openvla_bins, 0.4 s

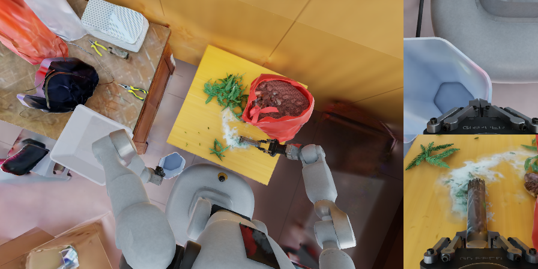R 301 52 1255, -67 -15 73, 30 -95 7, 29. L -212 231 1330, 27 16 95, -35 93 -6, 2. Camera 1271, 0 -7 -100

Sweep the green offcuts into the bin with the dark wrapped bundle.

115 126 109 128 129 142 0 157 112 132 129 129 128 0
